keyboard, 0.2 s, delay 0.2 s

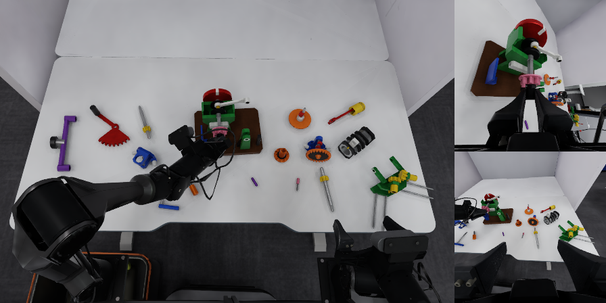R 288 618 97, -7 55 83, 100 3 7, 100. L -9 735 337, 50 53 69, 69 -72 5, 17. Camera 849, 1 92 39, 100 -2 0

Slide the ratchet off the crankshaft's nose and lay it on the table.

L> s5 x17
